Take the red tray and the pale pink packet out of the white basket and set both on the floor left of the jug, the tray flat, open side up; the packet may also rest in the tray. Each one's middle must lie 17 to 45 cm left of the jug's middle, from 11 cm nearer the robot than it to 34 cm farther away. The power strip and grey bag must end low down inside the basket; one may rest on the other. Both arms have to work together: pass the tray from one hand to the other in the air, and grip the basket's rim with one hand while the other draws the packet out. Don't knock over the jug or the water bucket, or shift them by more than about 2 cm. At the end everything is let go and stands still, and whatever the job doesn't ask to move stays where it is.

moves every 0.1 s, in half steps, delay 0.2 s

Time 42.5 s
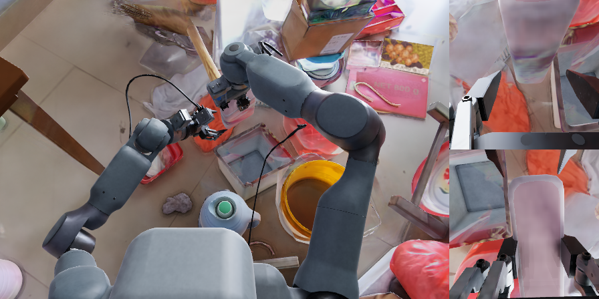C568 R514766400503599515451488586039e566655326 L503783395565560547550512414074e405743283

L521524519
L511514512500500500460
L503504506500500500460
L499500504501500499460
L501500501501500499460
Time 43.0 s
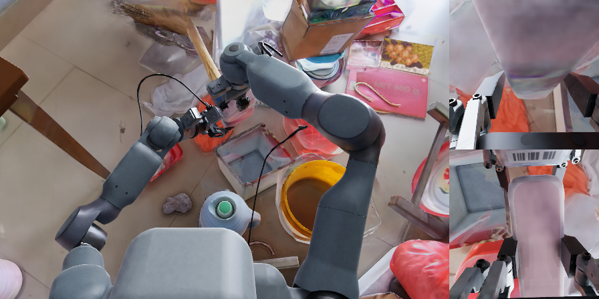C568 R514767399503599515451488586039e567657326 L508788398565560547550512414055e410743286

L500500500500500500460
L500500500500500500460
L500500500500500500460
R500500500501500501531
R500498500501500501531
R500488497500500500527
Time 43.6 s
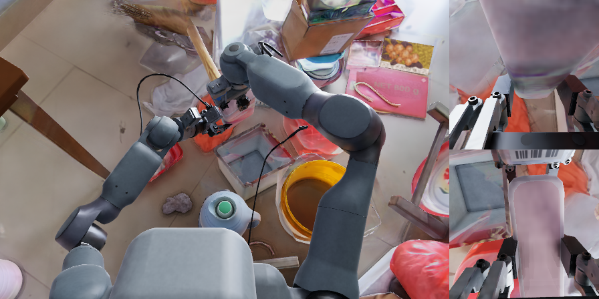C568 R514766400502599515451488586041e568656326 L508788398565560547551512415042e410743287

R499482496500500500510
R503462480500502500500 L500496503
R509446466499504501500 L500496503e491492506
R505460476e529484486 L500496503e490492507
R515484463497506503500e538494485
